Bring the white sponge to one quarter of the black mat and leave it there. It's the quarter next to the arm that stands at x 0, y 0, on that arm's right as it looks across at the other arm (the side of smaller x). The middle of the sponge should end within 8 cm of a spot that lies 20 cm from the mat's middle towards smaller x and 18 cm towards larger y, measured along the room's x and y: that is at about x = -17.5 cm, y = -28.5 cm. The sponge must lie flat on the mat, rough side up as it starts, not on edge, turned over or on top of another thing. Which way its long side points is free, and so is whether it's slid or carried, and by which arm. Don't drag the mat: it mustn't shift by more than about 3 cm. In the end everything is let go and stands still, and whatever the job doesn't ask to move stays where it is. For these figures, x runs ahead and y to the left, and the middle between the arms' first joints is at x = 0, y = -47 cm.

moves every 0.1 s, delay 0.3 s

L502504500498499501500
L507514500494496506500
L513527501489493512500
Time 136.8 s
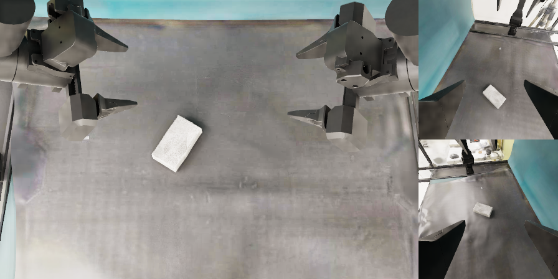C572 R530629310424563515519499598087 L473629313576563516522499402087

L518540501484488517500
L519551499481484521500
L518559498480481524500
L514563497481478526500
L510566496484476527500
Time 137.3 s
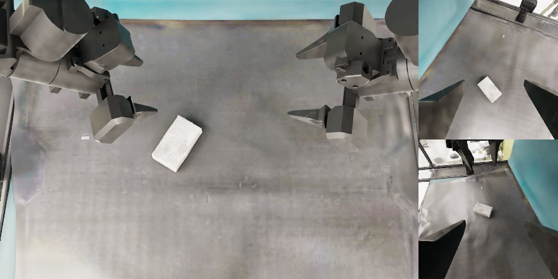C572 R530629310424563515519499598086 L479644313558581512539486409087

L505563495487476526500
L500558496490478525500
L497548496494481521500
L496537496496485516500
L498522497498491510500
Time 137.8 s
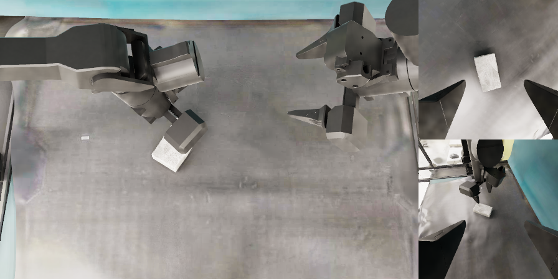C572 R530629310424563515519499598086 L482676311513599503577492437087

L499509500499497504500
hold
hold
hold
hold
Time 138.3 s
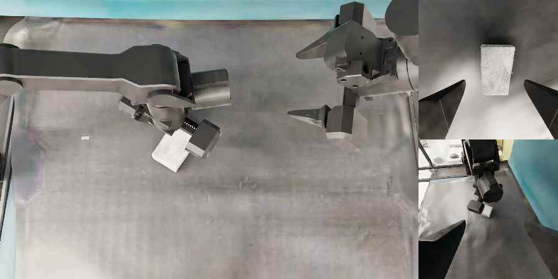C572 R530629310424563515519499598086 L481686310496600500585503448087

hold
L501505499
L502510497
L503512497501501500500
L503511498
L501510499
L501509500
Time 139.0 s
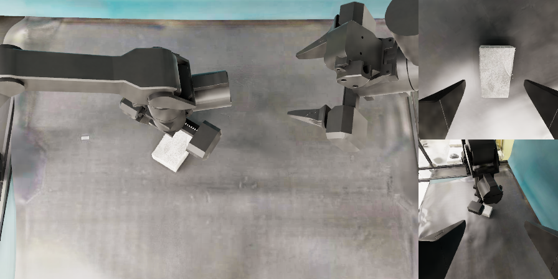C572 R530629310424563515519499598086 L482689309497600500585503447087

L501508501
L501508500
L501507500500501500500
L500506500
L500505499
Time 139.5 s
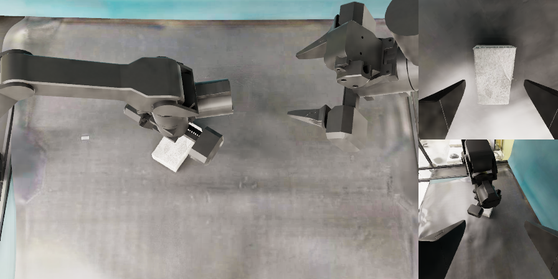C572 R530629310424563515519499598086 L482694309497600500585503447087

L500504500
L500505500
L500505501
L500505500
L500505500
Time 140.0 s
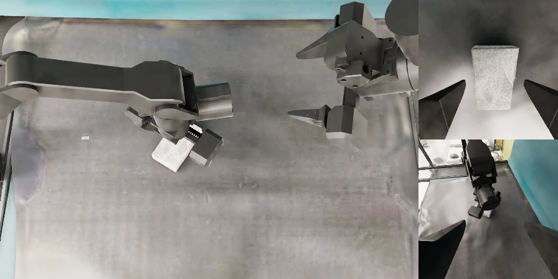C572 R530629310424563515519499598086 L482696309497600500585503447087

L500506500
L500505500
L500505500
L500505500
L500505500
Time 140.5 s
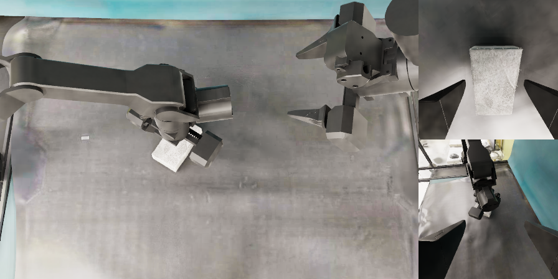C572 R530629310424563515519499598086 L482698309497600500585503447087

L500503501
hold
hold
hold
L500500500501500500463
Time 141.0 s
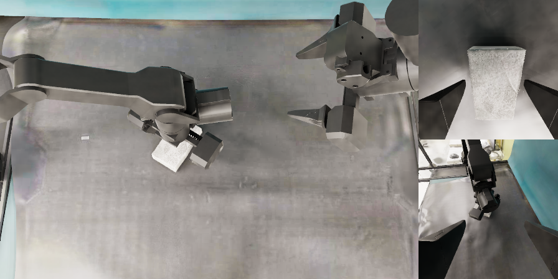C572 R530629310424563515519499598086 L482700309497600500585503447087

L500500500500500500463
L500500500500500500478
hold
hold
hold
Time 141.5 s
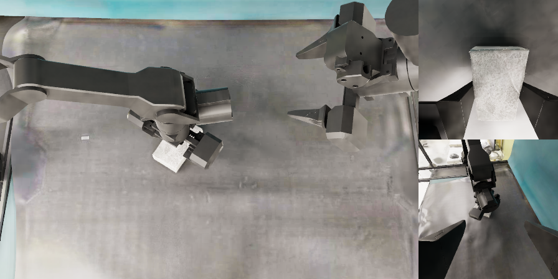C572 R530629310424563515519499598086 L482700309496600500584503447053

L500499500500500500506
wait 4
L501490499
L501479499500501500500
L500468490499503499500
L499464481499506499500
L499477486500504500500
L500492496
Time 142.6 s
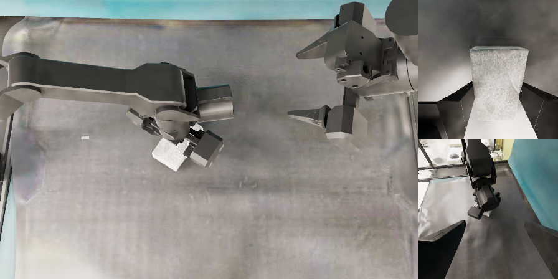C572 R530629310424563515519499598086 L482693308496600500584503446054

hold
hold
hold
hold
L499501492500502500500
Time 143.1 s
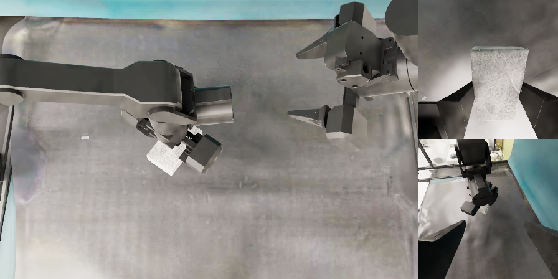C572 R530629310424563515519499598086 L482687304496600500582503442054

L496503472500508499500
L488507447500516500500
L479510428500522500500
L469512418500526500500
L459512419500527500500
L452512427500527500500
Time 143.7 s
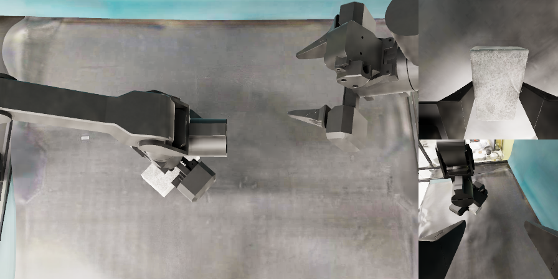C572 R530629310424563515519499598086 L478689286497600501570503428054

L451512441500524500500
L458510457500519500500
L473506476500512501500
L489502491500505500500
L498500498
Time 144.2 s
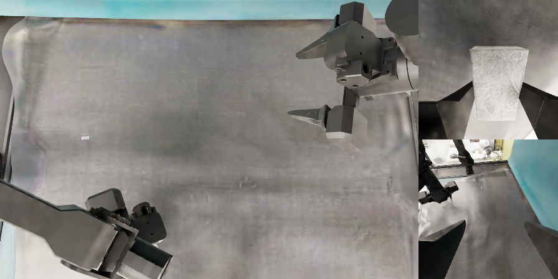C572 R530629310424563515519499598086 L456695253498600502533502406054

hold
hold
hold
hold
hold
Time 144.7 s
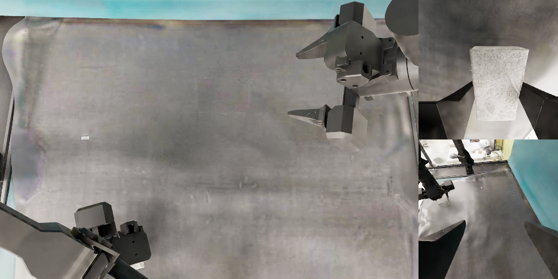C572 R530629310424563515519499598086 L453695250498600502529502404054

hold
L499502500
L499504500
L499505501
L499505501
L499505500501500501500
L499504500
L500504500
L501505500
L500506500
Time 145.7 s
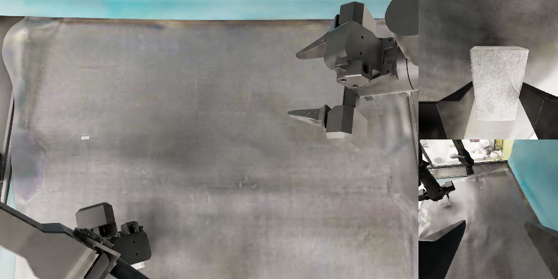C572 R530629310424563515519499598086 L453698251497600502529503404054

L499505500
L499505500
L500504501
L499502501
hold
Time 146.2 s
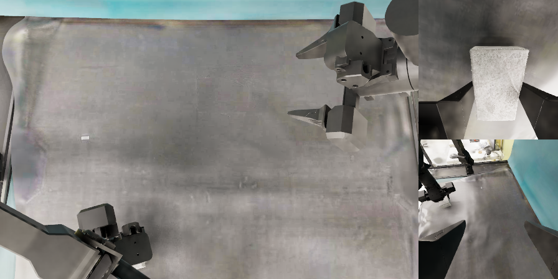C572 R530629310424563515519499598086 L453700251497600502529503404054

hold
hold
L500500500500500500533
L500500500500500500533
L500501500500500500521
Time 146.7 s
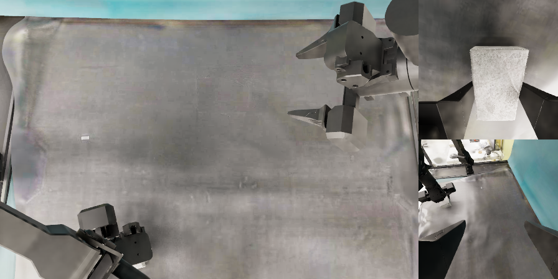C572 R530629310424563515519499598086 L453700251497600502529503404054

hold
hold
hold
hold
hold
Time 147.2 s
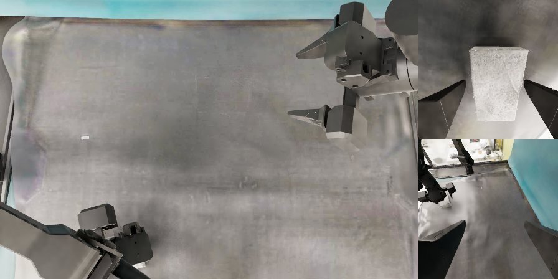C572 R530629310424563515519499598086 L453700251497600502529503404086

L500487500
L500475500
L501458499
L501448499
L501446499
L500449500
L500471500
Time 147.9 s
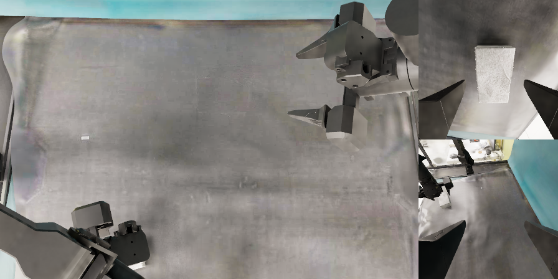C572 R530629310424563515519499598086 L454686250498600502529503404086

L499490500
hold
hold
hold
hold
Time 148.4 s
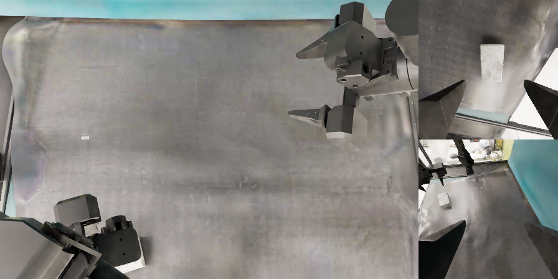C572 R530629310424563515519499598086 L454673250497600502529503404086

hold
hold
hold
hold
hold
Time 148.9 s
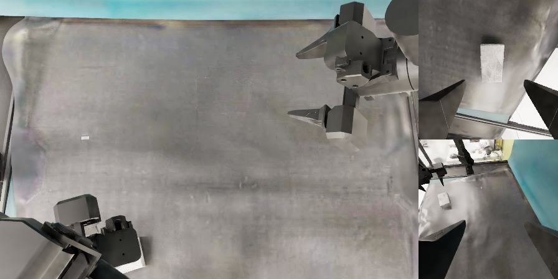C572 R530629310424563515519499598086 L454673250497600502529503404086

hold
hold
hold
hold
hold
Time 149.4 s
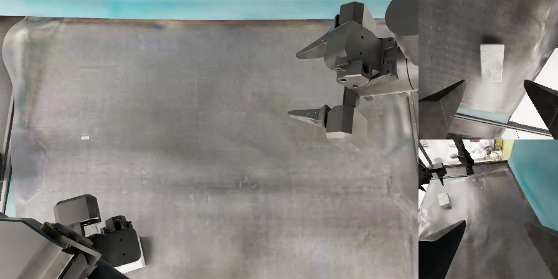C572 R530629310424563515519499598086 L454673250497600502529503404086

done
